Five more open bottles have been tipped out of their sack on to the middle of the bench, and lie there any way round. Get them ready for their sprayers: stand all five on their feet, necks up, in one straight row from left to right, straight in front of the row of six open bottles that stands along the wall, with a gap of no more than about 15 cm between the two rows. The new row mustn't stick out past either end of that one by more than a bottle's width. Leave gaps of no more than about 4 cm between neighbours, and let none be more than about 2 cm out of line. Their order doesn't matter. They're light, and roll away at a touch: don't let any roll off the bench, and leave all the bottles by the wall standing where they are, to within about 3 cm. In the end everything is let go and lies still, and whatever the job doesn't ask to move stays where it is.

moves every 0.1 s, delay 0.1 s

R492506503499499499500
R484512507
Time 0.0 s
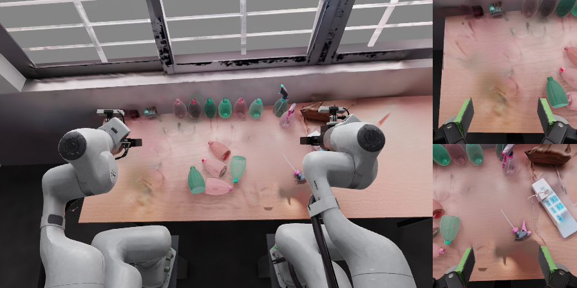C562 R588711362500588548600501499087e576665212 L409706359500586551600500501088e427666209

R468523514497497497500
R454533521495497496500
R439543528493496494500
R429549534491495494500
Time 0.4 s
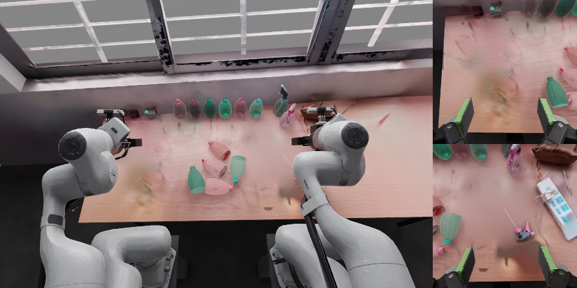C562 R580716365502589545600497503087e577661217 L409706359500586551600500501088e427666209

R423552537489494493500
R421553539488493493500
R421550542486492493500
R420548544485492493500
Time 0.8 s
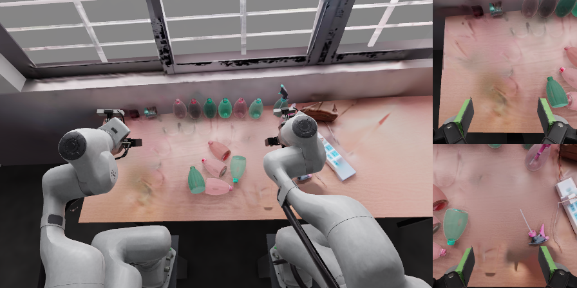C562 R559732373507593537599488511087e575648235 L409706359500586551600500501088e427666209

R420547546484491493500
R421547547484490492500
R423547547483490491500
R425548545482489490500
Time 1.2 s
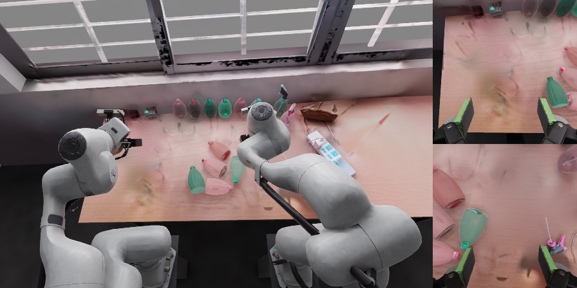C562 R536746384511597523596483524087e569640265 L409706359500586551600500501088e427666209

R425547545481489491500
R425547545480488491500
R426547543479487491500
R428548542478487491500
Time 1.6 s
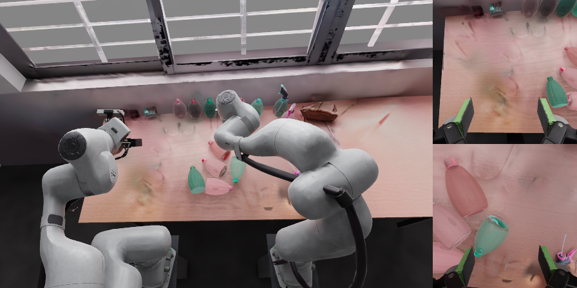C562 R515760394518598506589481541087e563645299 L409706359500586551600500501088e427666209

R434546539477486492500
R440543536477486493500
R451539533478486494500
R460535530479487495500
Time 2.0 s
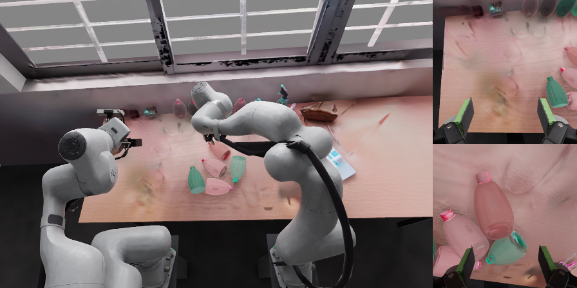C562 R497774401526596485581487557087e553664327 L409706359500586551600500501088e427666209

R471529524482488496500
R478525520485490497500
R486522515490493498500
R491521512493495499500
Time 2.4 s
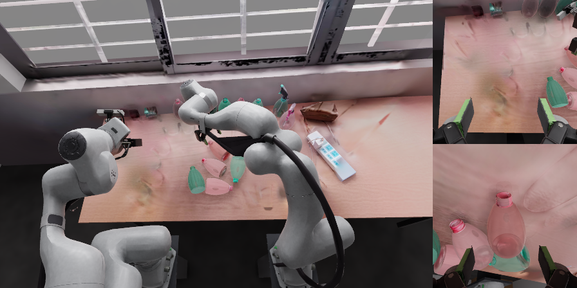C562 R489783406531590470573497568087e542687339 L409706359500586551600500501088e427666209

R496517509497497499500
R501514506
R502507505
R503500505
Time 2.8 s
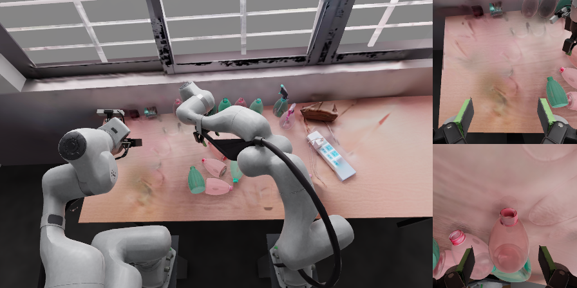C562 R487790407532589466572500569087e538698342 L409706359500586551600500501088e427666209

R502497506
R501496506
R502497505
R502497505
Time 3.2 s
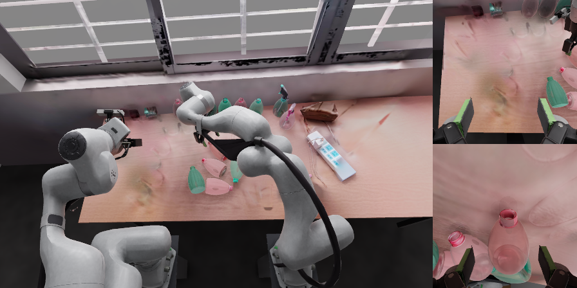C562 R487791407532589466572500569087e538699342 L409706359500586551600500501088e427666209

R502497504
R502497504
R502497504
R502497504
R502497504
R501497504
R501498502
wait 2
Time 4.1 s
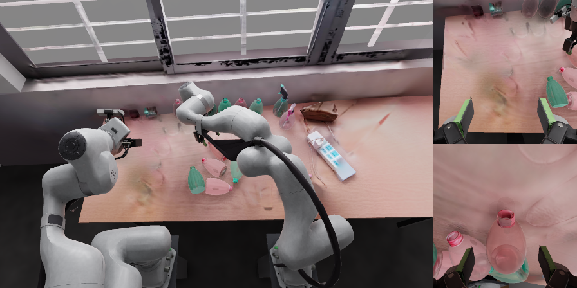C562 R487790408533589468571499570087e538699342 L409706359500586551600500501088e427666209

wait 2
R505507496
R508516492500501500500
R510526488
R511534486501502501500
R512533486
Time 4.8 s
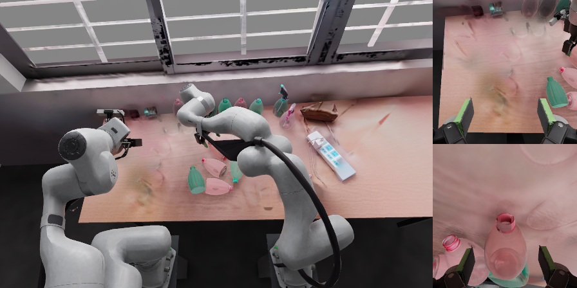C562 R488795407533589468571499571087e538699342 L409706359500586551600500501088e427666209

R512528487
R510519489
R508512490
R506506492
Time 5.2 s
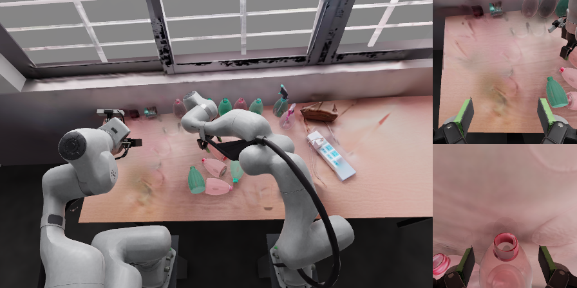C562 R490804405533589467571500571087e540699343 L409706359500586551600500501088e427666209

R505503493
R505501494
R505501494
R505501494501502500460
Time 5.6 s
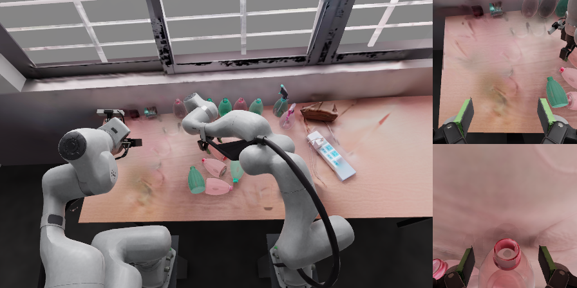C562 R491806404533589467570500571087e540699343 L409706359500586551600500501088e427666209

R505501494501502500460
R505501495502503500460
R504501495502503500460
R505502495502503500460
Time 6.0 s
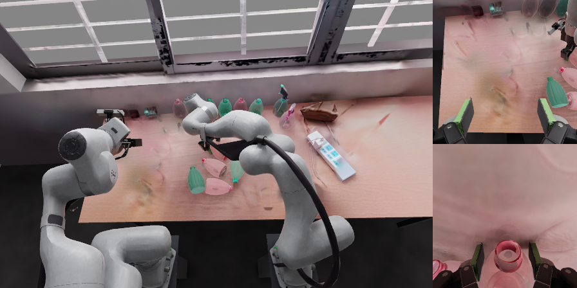C562 R491807404533589467570500571064e540699343 L409706359500586551600500501088e427666209

R505502495502502500460
R504491497502502500460
R503481500
R503462504
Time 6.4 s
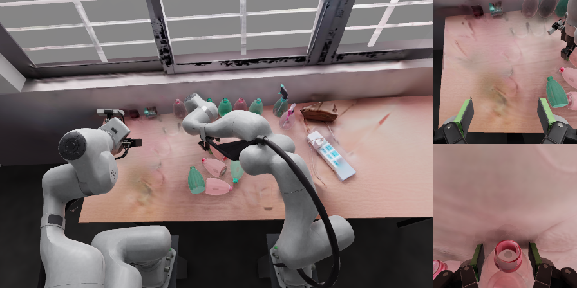C562 R491806404533589467571500571064e540698343 L409706359500586551600500501088e427666209

R503446508
R503435510
R501432511
R499446507
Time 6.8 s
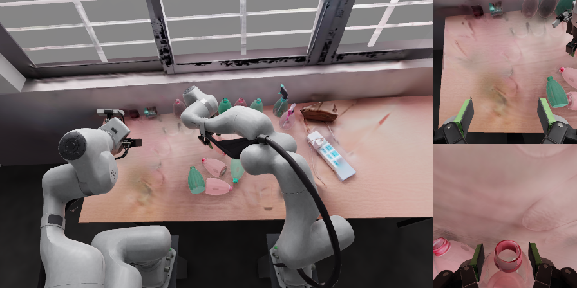C562 R492793408534589469571498570064e541694342 L409706359500586551600500501088e427666209

R497460503498502502490
R496479498498502502490
R495491495497502502490
R495497493497502502490
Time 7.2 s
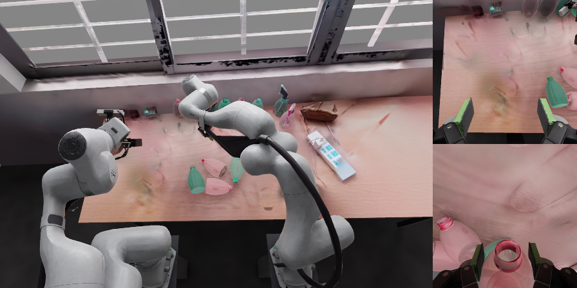C562 R493781411534589470571496570064e540692341 L409706359500586551600500501088e427666209

R495499493497502503490
R495500494498502503490
R495500495498502503490
R495500495498502503490
R495500495498502503490
R495500495498502503490
R495500495498502503490
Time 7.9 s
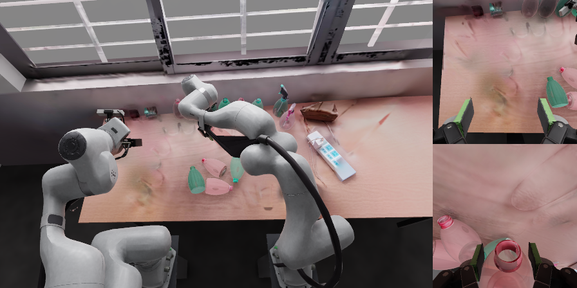C562 R493781410535589470571497570064e540692341 L409706359500586551600500501088e427666209

R496500496498502503490
R497500497
hold
hold
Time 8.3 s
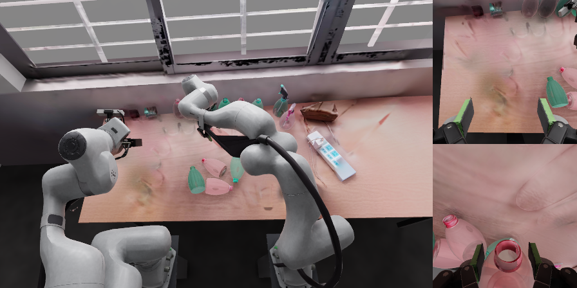C562 R492781409533589468572499570064e540692341 L409706359500586551600500501088e427666209

hold
hold
hold
hold
hold
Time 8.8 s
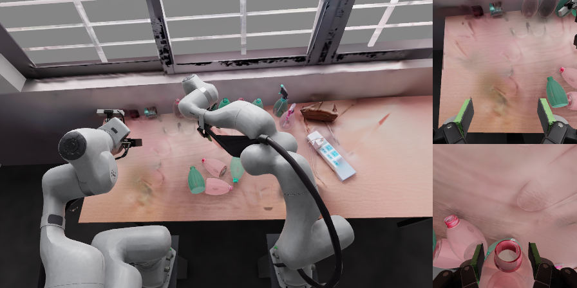C562 R491781409532589467572500569064e540692341 L409706359500586551600500501088e427666209

hold
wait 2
R497496503500498504490 L505508501499500499500
R493492507500496509490 L511517502498500499500
R487488513501493518490 L523534505495499498500
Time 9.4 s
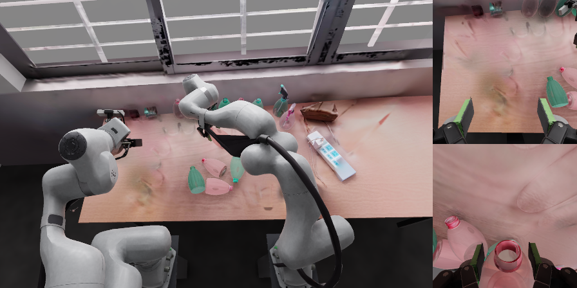C562 R491781410530590468572501570064e541691341 L409706359500586551600500501088e427666209

R483485516501491525490 L533546508494498496500
R480484517503488533490 L546560512490497494500
R480485516504485538490 L554569514488497492500
R482488512506483541490 L558574516485497491500
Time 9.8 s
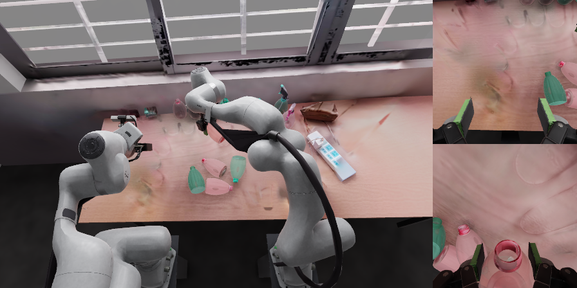C562 R483778418506596474562517576063e548687342 L417720359500590544600498503088e427663213

R484490508508483541490 L559575517483496490500
R487494505511483541490 L558575518481495489500
R487496503513483541490 L558574518479495489500
R489498501516484540490 L557573518477494489500
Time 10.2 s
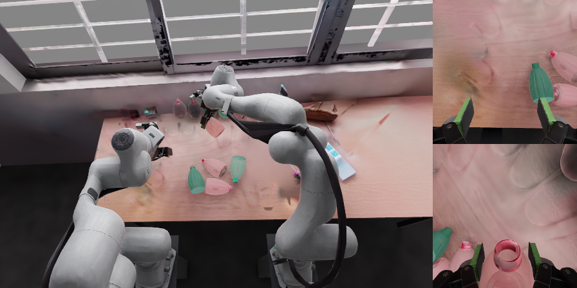C562 R477775426465592482537531588063e565680343 L433742361506595529599491507088e424651228

R490499501517485541490 L557570520475494489500
R490502501519486541490 L555568521473493489500
R489505504520488543490 L553568521471492489500
R489508506519491541490 L546563519472492490500
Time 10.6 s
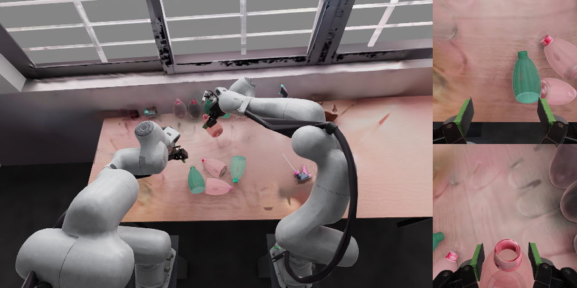C562 R476776427434575491511521597063e582682344 L447763362514599506598485515088e424640257

R489508508518493539490 L540557515473493491500
R489507509515496534490 L532547510478494493500
R489506509513498530490 L526539507484495495500
R490507509509499522490 L520527504490496496500
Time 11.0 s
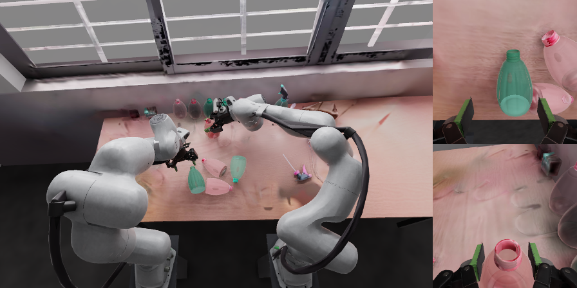C562 R476782427414551496498504600063e599699348 L457781365520596483596484525088e427640287

R491508509506500515490 L517518502495497497500
R492506510504501509490 L513507502497498498500
R493509510503501505490 L511500503
R494510509502501503490 L509497504
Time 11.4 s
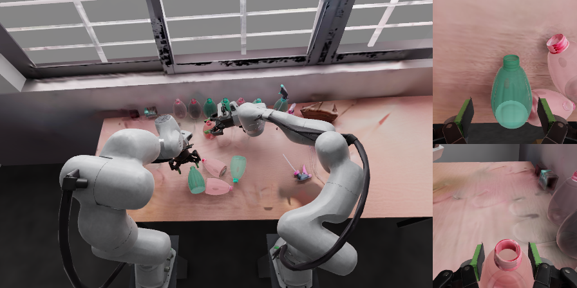C562 R475785428408539498497497600063e604711348 L459788365522595477595485527088e429643297

R495511508 L508497504
R495511508 L508497503
R495511508 L508497503
R495511508 L508497503
R495511508 L508497503
